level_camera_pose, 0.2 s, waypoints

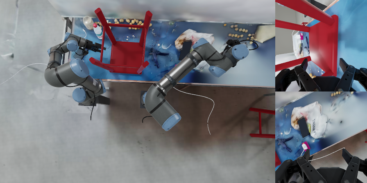R 516 1121 342, 9 98 18, 88 0 -47, 88. L -328 1411 517, 81 56 -16, -56 83 5, 87. Camera 1540, -2 99 11, 100 2 0
R629780335509598518588500453088 L418853379581556484444583505087

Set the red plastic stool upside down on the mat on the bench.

R629780335509598518588500453087 L417852379581556484444583505087
